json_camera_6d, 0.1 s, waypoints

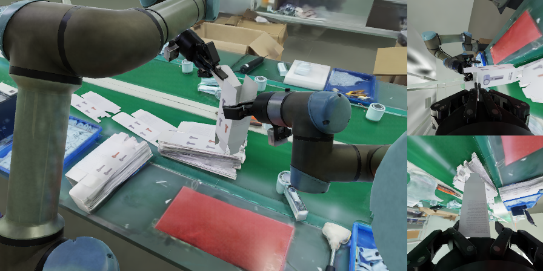R 93 -83 792, -45 -14 88, -87 30 -40, 88. L 52 -169 821, 64 70 -32, -18 54 82, 2. Camera 729, 0 -77 -64
{"right": {"position": [0.093, -0.083, 0.792], "rotation": [0.204, 0.945, 0.254, -0.867, 0.295, -0.402], "gripper": 0.088}, "left": {"position": [0.052, -0.169, 0.821], "rotation": [-0.747, 0.466, -0.473, -0.182, 0.542, 0.821], "gripper": 0.002}}

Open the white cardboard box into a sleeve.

{"right": {"position": [0.087, -0.085, 0.788], "rotation": [0.183, 0.951, 0.250, -0.889, 0.268, -0.371], "gripper": 0.088}, "left": {"position": [0.052, -0.170, 0.821], "rotation": [-0.748, 0.465, -0.473, -0.183, 0.541, 0.821], "gripper": 0.000}}
